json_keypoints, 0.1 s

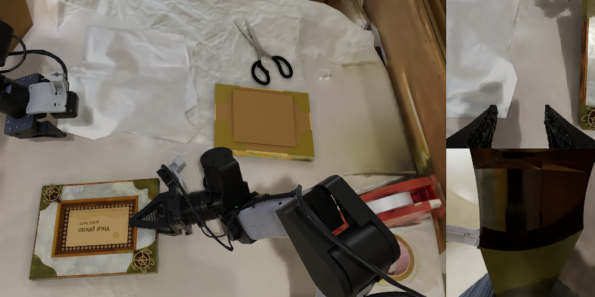R 245 -1 51, -13 95 -29, -1 -29 -96, 18. L 426 141 106, 7 -57 -82, -99 4 -11, 50. Camera 5 -12 857, 43 -18 -89, -8 -98 16
{"right": {"points": [260.7, -114.6, 85.4, 245.7, 4.9, 69.2, 245.2, -6.3, 32.5]}, "left": {"points": [418.2, 208.7, 204.4, 391.6, 141.8, 102.2, 461.0, 139.2, 109.7]}}

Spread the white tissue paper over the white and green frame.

{"right": {"points": [262.0, -113.7, 88.5, 248.5, 2.9, 61.7, 248.2, -3.3, 42.7]}, "left": {"points": [439.0, 167.9, 182.9, 412.4, 103.8, 78.9, 482.1, 101.5, 86.1]}}
